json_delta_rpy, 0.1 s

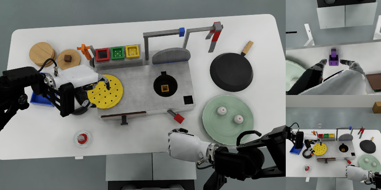R 214 -106 49, 20 -3 -98, 11 99 -1, 30, tips -1 123 194, 0 173 211, -15 120 159, -37 126 155, -58 132 150. L 367 137 170, -36 -44 -82, 78 -63 0, 59, tips 4 91 199, 6 181 211, 18 115 159, 40 119 155, 62 123 151. Camera 146 -8 861, 30 2 -95, -5 -100 -4

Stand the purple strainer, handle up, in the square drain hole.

{"right": {"position": {"x": -0.5, "y": -0.1, "z": -1.3}, "rotation": {"roll": -0.1, "pitch": 0.1, "yaw": 0.0}, "grip": 0.38}, "left": {"grip": 0.57}}
